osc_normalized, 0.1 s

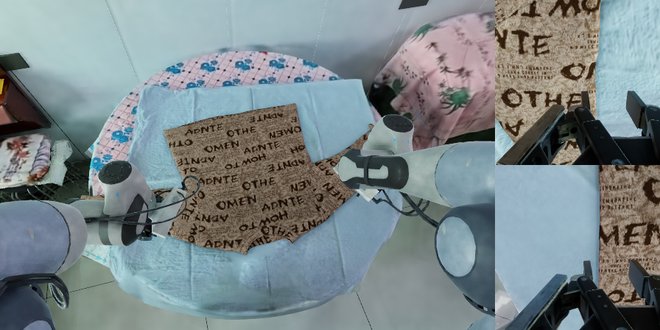R 526 -363 77, 0 0 -100, 79 61 0, 44. L 411 284 79, 0 0 -100, -95 32 0, 44. Camera 80 11 970, 52 -2 -85, -3 -100 0

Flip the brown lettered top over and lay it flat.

[0.000, 0.000, 0.000, 0.000, 0.000, 0.000, -0.01, 0.000, 0.000, 0.000, 0.000, 0.000, 0.000, -0.01]
